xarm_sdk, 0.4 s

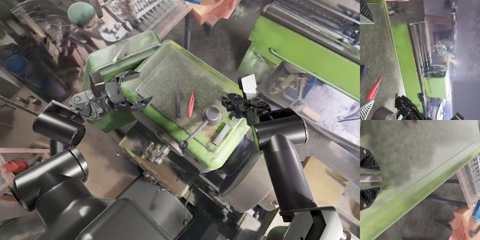R 594 126 29, 24 60 -76, 93 -37 0, 22. L 372 341 134, 93 -25 -28, -26 -97 0, 103. Camera 220 16 794, 20 22 -96, 73 -68 0
right.set_servo_cartesian([593.7, 126.2, 29.5, -179.9, -40.1, 68.3])
right.set_gripper_position(182)
left.set_servo_cartesian([372.4, 340.5, 134.0, -179.9, -73.7, -14.9])
left.set_gripper_position(850)

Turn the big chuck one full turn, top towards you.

right.set_servo_cartesian([594.3, 126.6, 61.8, -179.9, -40.0, 68.3])
right.set_gripper_position(234)
